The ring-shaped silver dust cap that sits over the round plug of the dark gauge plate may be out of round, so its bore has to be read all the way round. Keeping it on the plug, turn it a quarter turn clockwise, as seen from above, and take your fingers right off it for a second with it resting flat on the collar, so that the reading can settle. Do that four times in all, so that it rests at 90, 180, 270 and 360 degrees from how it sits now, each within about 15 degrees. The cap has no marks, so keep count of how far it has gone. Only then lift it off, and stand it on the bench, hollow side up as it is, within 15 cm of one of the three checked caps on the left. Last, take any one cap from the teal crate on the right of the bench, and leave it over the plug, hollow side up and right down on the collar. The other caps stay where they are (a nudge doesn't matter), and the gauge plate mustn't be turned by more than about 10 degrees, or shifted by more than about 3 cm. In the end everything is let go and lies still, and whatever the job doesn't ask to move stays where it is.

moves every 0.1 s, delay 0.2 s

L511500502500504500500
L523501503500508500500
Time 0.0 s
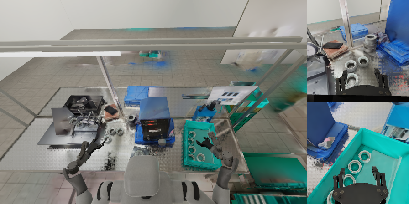C549 R593741353469557576592499538072e592745238 L377742353537526589592501462072e392755232

L542501506500515500500
L556500507500520500500e481488504
L566500509500524500500e474484509
L568505508499525500500
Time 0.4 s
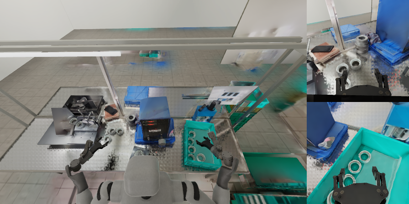C549 R593741353469557576592499538072e592745238 L389743354550526583586501448072e389753233

L569504508499526499500
L569503509500526500500
L569503507499526503500e466475540
L570503504499527505500e465468547
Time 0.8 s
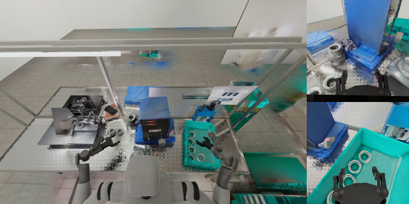C549 R593741353469557576592499538072e592745238 L416744357576526560562500422072e379748242

L563507498497526511500
L558506494497525515500
L546505488498522521500
L535503485499519524500e492470551
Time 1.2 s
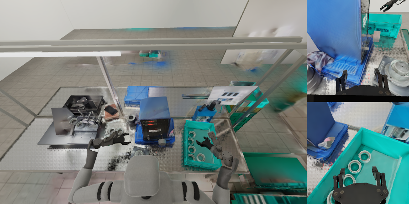C549 R593741353469557576592499538072e592745238 L443746357589536528530502404072e368737261

L523501481500515526500e494468543
L514503479500512528500
L507502476501510528500
L504501475502509528500
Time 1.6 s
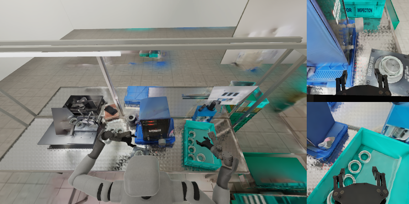C549 R593741353469557576592499538072e592745238 L455749350575566506505504400072e365726280

L501502475502509529500e498436532
L496503476502508530500
L494503477502507530500e513427534
L495503477502507530500e523428534
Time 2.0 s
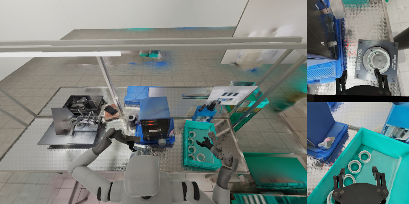C549 R593741353469557576592499538072e592745238 L456751340545589500491504400072e367710294

L494502483502506524500
L496501487502505518500
L498501490501503512500
L499501490500503510500
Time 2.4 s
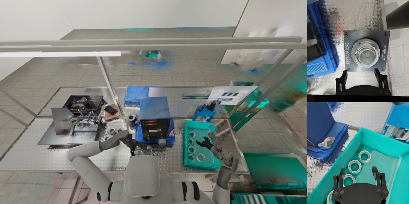C549 R593741353469557576592499538072e592745238 L454753332512599499482501402072e374688305

L499501495500501506500
L500500498
hold
hold
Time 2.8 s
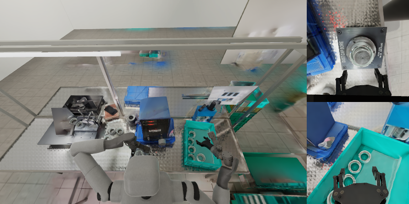C549 R593741353469557576592499538072e592745238 L454753329500600500480500402072e379680309

hold
L500510497
L500519494
L500522494
L499520497
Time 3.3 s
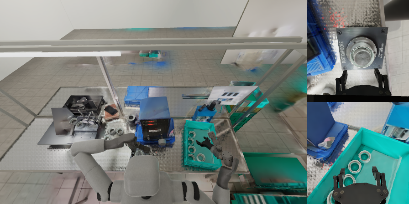C549 R593741353469557576592499538072e592745238 L454755329500600500480501402072e380681309

L503516497
L508513496
L511509498
L512507499
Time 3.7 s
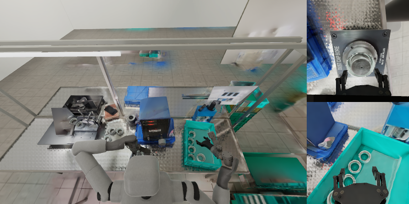C549 R593741353469557576592499538072e592745238 L455763327501600500480500402072e381682311

L510505500
L508504500
L505502501
L502501501
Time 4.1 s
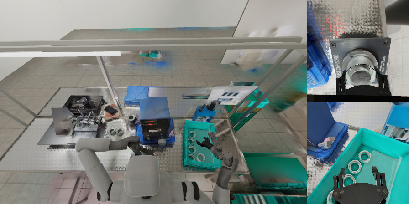C549 R593741353469557576592499538072e592745238 L460765326500600500480500402072e386678314

L500500501
hold
hold
L500500501500500500485
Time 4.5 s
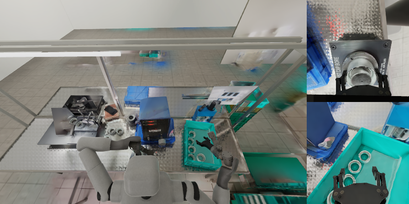C549 R593741353469557576592499538072e592745238 L461766326500600500480500402072e387677315

L500499501500500500485
L500500501500520500489
L500500500500540500489e509463488
L495499499501552501489e507467487
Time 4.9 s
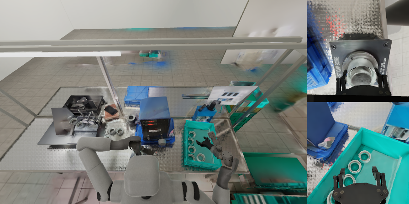C549 R593741353469557576592499538072e592745238 L461766326501600500474500403070e388675314

L495499500501557501490
L496500499500558501490
L498500499500558501490
L498500499500552501490
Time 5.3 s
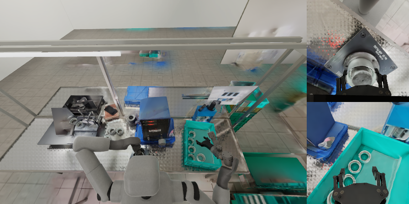C549 R593741353469557576592499538072e592745238 L461766327501600500414501449070e390666310

L498500500500547500490
L499500500500526500490
L500500500499506500490
hold
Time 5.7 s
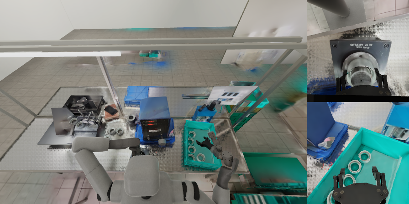C549 R593741353469557576592499538072e592745238 L460766326500600500402500518070e389665309

hold
L500499500500500500514
hold
L500482500
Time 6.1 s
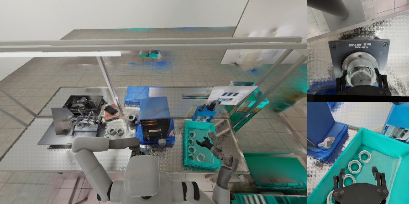C549 R593741353469557576592499538072e592745238 L460766326500600500402500520070e389665309

L500466500e501475481
L501474507502482499500e505474483
L499491510502464500500
L494500509501450501500
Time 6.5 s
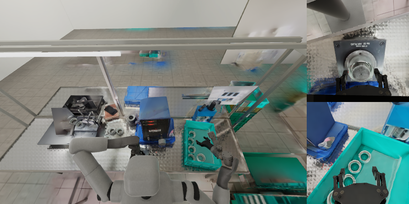C549 R593741353469557576592499538072e592745238 L461758326500600498401501516071e389661306

L491500509501443501500
L488499506500442501500
L487499502500442501500
L486500499501445501500
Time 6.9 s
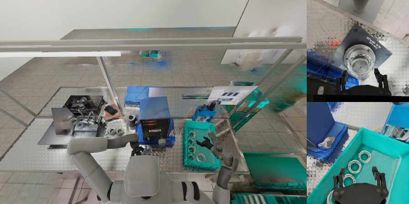C549 R593741353469557576592499538072e592745238 L459757329500600499417500445071e390657304

L487500495501449500500e481522501
L493501495500472500500e485519502
L499501496499493499500
hold
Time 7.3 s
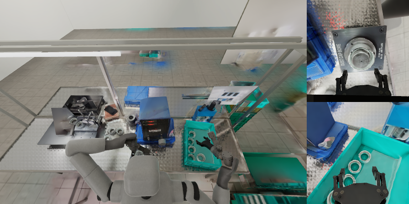C549 R593741353469557576592499538072e592745238 L454757328500600500476500403071e386661303

hold
hold
hold
L499509499
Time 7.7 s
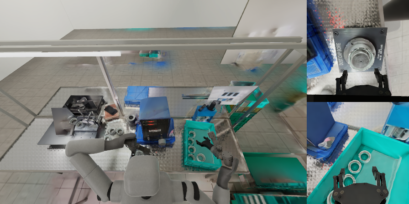C549 R593741353469557576592499538072e592745238 L454757328500600500480500402071e385663304

L500518499
L503518496
L507514495e513497510
L512509496e517492510
L512507499
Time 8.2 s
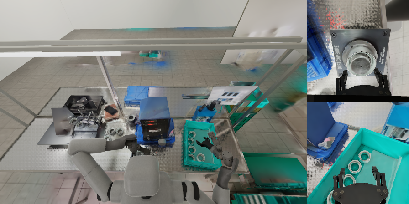C549 R593741353469557576592499538072e592745238 L455763327501600500480500402071e385665307

L511505500
L510505499
L506502500e512491502
L502501500e509489499
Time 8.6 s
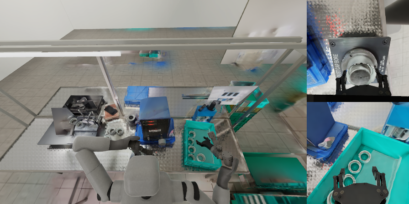C549 R593741353469557576592499538072e592745238 L459765326500600500480500402071e391664310

L499499503
hold
L500499501500500500486
L500499501500500500486
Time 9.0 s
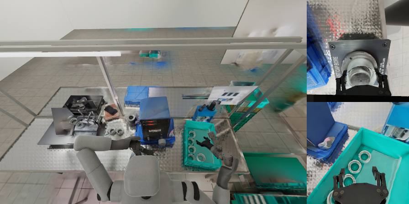C549 R593741353469557576592499538072e592745238 L460766326500600500480500402072e393662310

L500500502500520500490e509484494
L500500502500540500491e510481492
L496500501501551502491
L497500500500556501490
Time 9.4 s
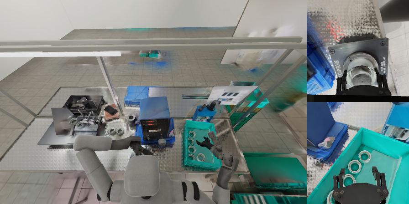C549 R593741353469557576592499538072e592745238 L461766327502600500460500408067e394660309

L497500499500559501490e491507499
L497500499500558501490e485515502
L500500497499552500490
L500500499499547500490
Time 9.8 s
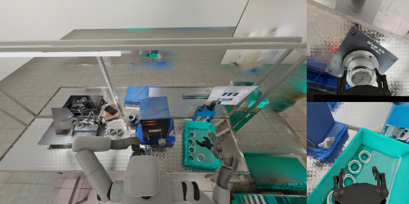C549 R593741353469557576592499538072e592745238 L460766327500600501405500469067e394657307

L500500500500526500490
L501500500500506500490e496506502
Le497505501
hold
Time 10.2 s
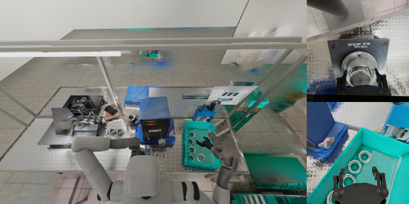C549 R593741353469557576592499538072e592745238 L460766327499600500402499521067e392660308

hold
hold
L500499500500500499514
L500499500500500499506
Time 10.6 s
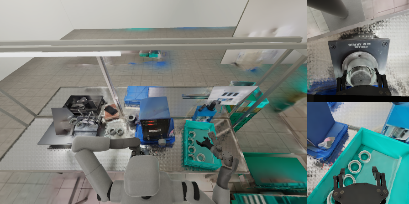C549 R593741353469557576592499538072e592745238 L460766327499600500402499521067e391661308

L500483500
L500467499
L500474506501482500500
L500490509501464500500e507486493
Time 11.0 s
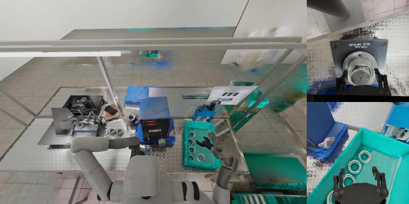C549 R593741353469557576592499538072e592745238 L460762326500600499402500521071e390660307

L495499509501451501500e506490496
L491499509501443501500
L488500505500441501500
L486500502500441501500
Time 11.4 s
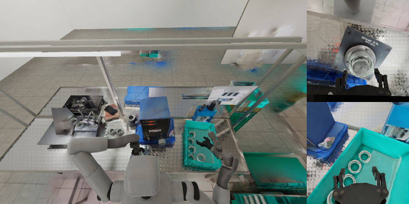C549 R593741353469557576592499538072e592745238 L460757328500600500407500464071e391656303

L486500497500445500500e484516500
L487500493501449500500e479524502
L495501493500472499500
L499500497500494500500
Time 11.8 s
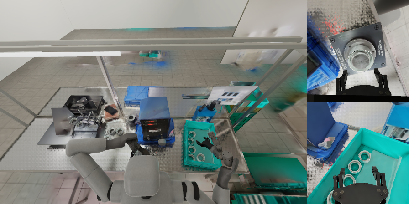C549 R593741353469557576592499538072e592745238 L454757329500600500466500406071e388658303

hold
hold
hold
L499509500
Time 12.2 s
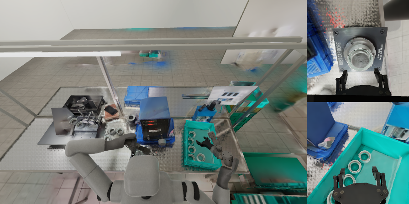C549 R593741353469557576592499538072e592745238 L453757328500600500480500402071e385662304

L498518501
L502518498
L507514496e511498509
L512510496e516494510
L512508498
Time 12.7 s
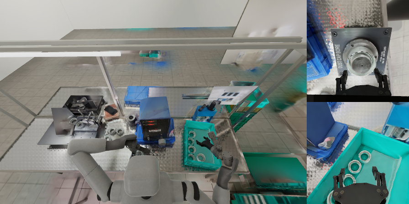C549 R593741353469557576592499538072e592745238 L454762328500600501480501402071e386664306

L511506499
L510504499
L506502500e510491501
L502501500e508490498
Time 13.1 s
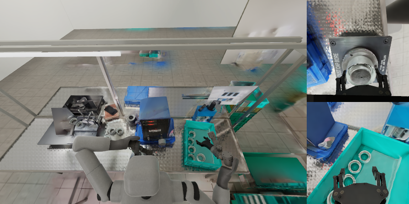C549 R593741353469557576592499538072e592745238 L459765327500600500480500402071e391663310

L499499502
hold
L500500501500500500486
L500499501500500500486
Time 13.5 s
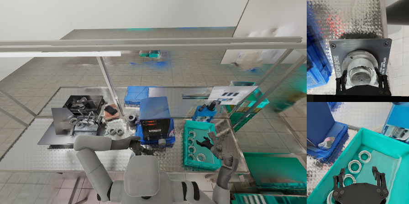C549 R593741353469557576592499538072e592745238 L460766326500600500480500402072e394661310

L501500501500520500489e507486494
L501500502500540500489e509483492
L498500500500551501489
L499500499499556501490
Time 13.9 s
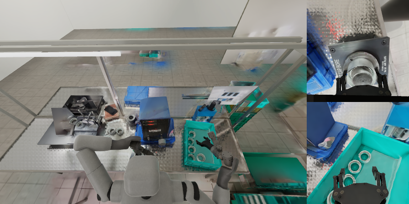C549 R593741353469557576592499538072e592745238 L461766327501600500460501408070e395659309

L498500498500559501490e492507500
L498500499500559501490e486515503
L501500497499552500490
L501500498499547500490
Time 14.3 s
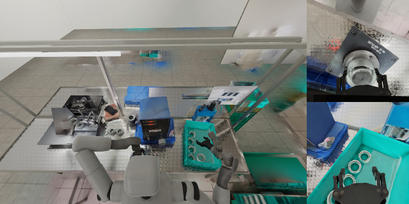C549 R593741353469557576592499538072e592745238 L461766328500600501405500469070e395657307

L500500499499526500490
L500500500499506500490e495507502
Le496506501
hold
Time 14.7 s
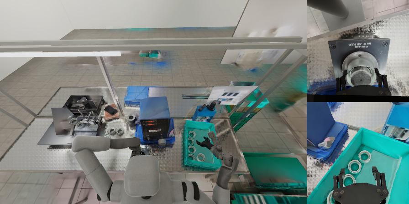C549 R593741353469557576592499538072e592745238 L461766327499600500402499521070e392660308

hold
L500499500500500499514
hold
L501483500
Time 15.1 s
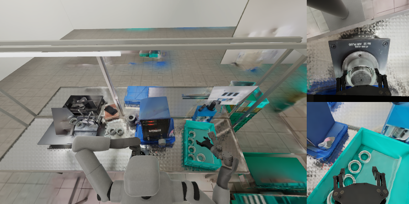C549 R593741353469557576592499538072e592745238 L461766327500600500402500521070e392661308

L501467499
L500474506502482500500
L499490509502464500500e505486492
L494499508501450501500
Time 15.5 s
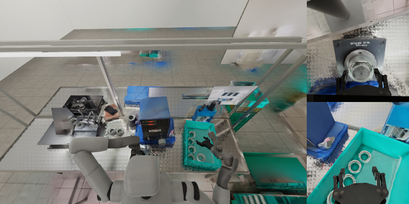C549 R593741353469557576592499538072e592745238 L461759326500600499401500516071e390659305

L491499509501443501500
L488500506500441501500
L486500502500442500500e488511499
L485500498501445500500e481518500
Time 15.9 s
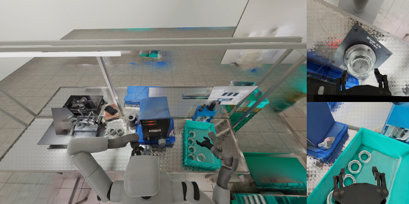C549 R593741353469557576592499538072e592745238 L459757329500600499417500445071e391655303

L488500491500449500500
L493500493499472500500
L498501497499493500500
L500501499
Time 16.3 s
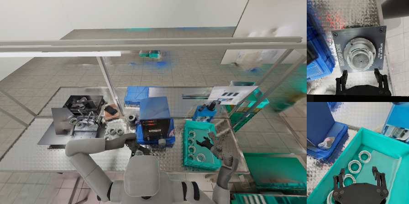C549 R593741353469557576592499538072e592745238 L454757328500600500477500403071e386660303

hold
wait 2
L501509500
L501517501
L504517498
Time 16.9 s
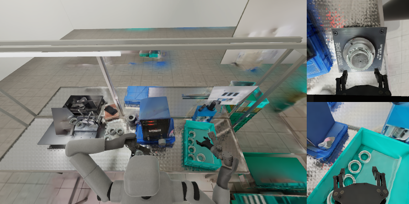C549 R593741353469557576592499538072e592745238 L453758328500600500480500402071e386662304

L507514496
L512510496e515494509
L514508496e518490508
L510505500
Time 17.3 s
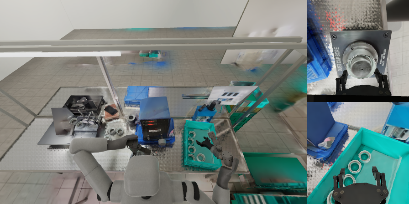C549 R593741353469557576592499538072e592745238 L456764327500600499480499402071e388664308

L509504499
L505502499
L502501500e505493499
Le504493497
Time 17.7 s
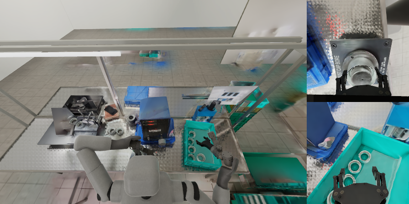C549 R593741353469557576592499538072e592745238 L460766326500600500480499402071e393663311

L499500502
hold
L500500501501500500486
L500499500501500500486
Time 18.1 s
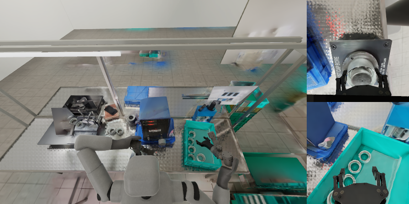C549 R593741353469557576592499538072e592745238 L460766326500600499480499402071e394661311

L500499500500520500490e506486493
L500500499500540500491e507482491
L497500500500552501491
L499500499499557501490
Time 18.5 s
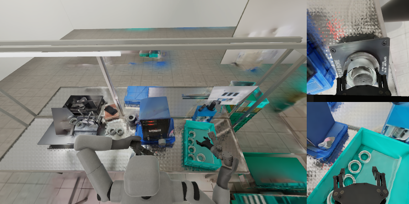C549 R593741353469557576592499538072e592745238 L461766327501600500460500408068e395659310

L498499499500558501490e491507499
L499499500500558500490e485515502
L502500497499552499490
L501500498499547500490
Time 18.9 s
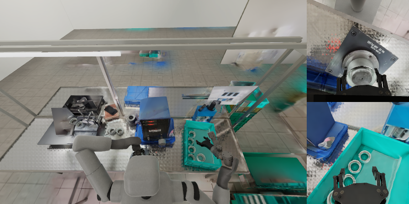C549 R593741353469557576592499538072e592745238 L460766328499600501405499469068e395657308

L502500499499526499490
L502500500499506499490e495507502
Le496505501
hold
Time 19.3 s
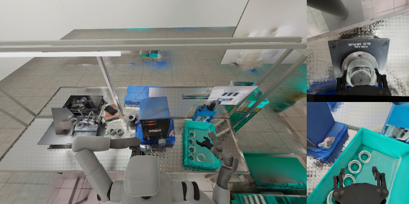C549 R593741353469557576592499538072e592745238 L460766327499600500402499521068e392660308

hold
L501499500500500499514
L501499500500500499505
L501483500
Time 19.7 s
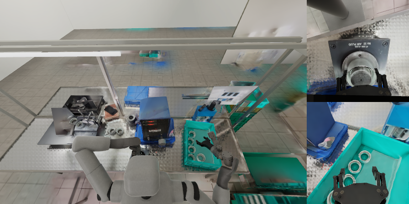C549 R593741353469557576592499538072e592745238 L461766327499600500402500521068e392661308

L500466499
L500474506502482500500
L500491509502464500500
L494500507500451501500
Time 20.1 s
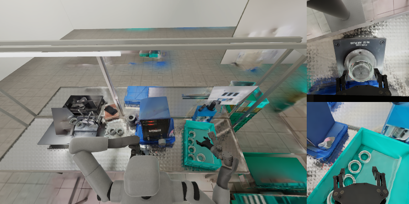C549 R593741353469557576592499538072e592745238 L461758326500600499401501515071e390659305

L490500507500444501500
L487500505500441501500
L486500501500441501500
L485500496500445501500
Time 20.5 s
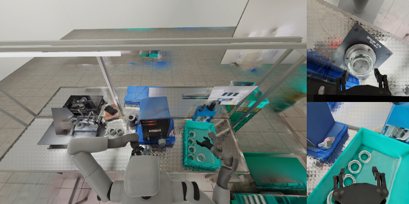C549 R593741353469557576592499538072e592745238 L459757329501600500417500445071e391656304

L486501492500449501500e480522501
L493501494500472500500e485519503
L499502496499494499500
L500501498
